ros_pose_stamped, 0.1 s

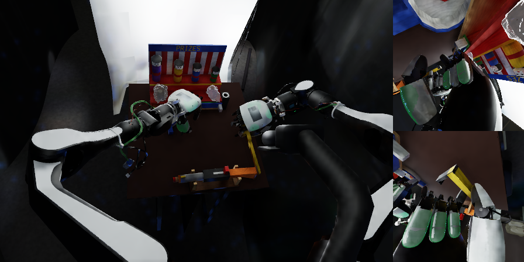R 411 -200 48, -50 -3 -87, 5 -100 0, 14, tips 46 91 66, 47 53 70, 21 76 6, 35 73 -11, 48 72 -25. L 474 -9 43, -26 -60 -76, 81 -56 16, 32, tips 31 -99 73, 31 -41 76, 20 -73 13, 36 -71 1, 49 -73 -16. Camera -34 159 800, 52 -20 -83, -16 -98 13
right_pose: {position: {x: 0.4109, y: -0.2004, z: 0.0484}, orientation: {x: 0.965, y: 0.025, z: -0.260, w: 0.008}}
right_gripper: {position: 0.0136}
right_thumb: {thumb_x: 0.0458, thumb_y: 0.0914, thumb_z: 0.0664}
right_index: {index_x: 0.0468, index_y: 0.0530, index_z: 0.0698}
right_middle: {middle_x: 0.0215, middle_y: 0.0760, middle_z: 0.0056}
right_ring: {ring_x: 0.0346, ring_y: 0.0735, ring_z: -0.0106}
right_little: {little_x: 0.0480, little_y: 0.0725, little_z: -0.0250}
left_pose: {position: {x: 0.4743, y: -0.0086, z: 0.0432}, orientation: {x: 0.843, y: 0.408, z: -0.266, w: 0.227}}
left_gripper: {position: 0.0316}
left_thumb: {thumb_x: 0.0309, thumb_y: -0.0994, thumb_z: 0.0734}
left_index: {index_x: 0.0315, index_y: -0.0409, index_z: 0.0758}
left_middle: {middle_x: 0.0199, middle_y: -0.0731, middle_z: 0.0133}
left_ring: {ring_x: 0.0357, ring_y: -0.0715, ring_z: 0.0013}
left_little: {little_x: 0.0489, little_y: -0.0728, little_z: -0.0159}

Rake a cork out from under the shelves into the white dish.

right_pose: {position: {x: 0.4110, y: -0.2039, z: 0.0506}, orientation: {x: 0.965, y: 0.022, z: -0.262, w: 0.007}}
right_gripper: {position: 0.0000}
right_index: {index_x: 0.0468, index_y: 0.0529, index_z: 0.0698}
right_little: {little_x: 0.0481, little_y: 0.0725, little_z: -0.0250}
left_pose: {position: {x: 0.4721, y: 0.0031, z: 0.0358}, orientation: {x: 0.775, y: 0.480, z: -0.327, w: 0.248}}
left_gripper: {position: 0.0303}
left_thumb: {thumb_x: 0.0309, thumb_y: -0.0990, thumb_z: 0.0733}
left_index: {index_x: 0.0315, index_y: -0.0414, index_z: 0.0757}
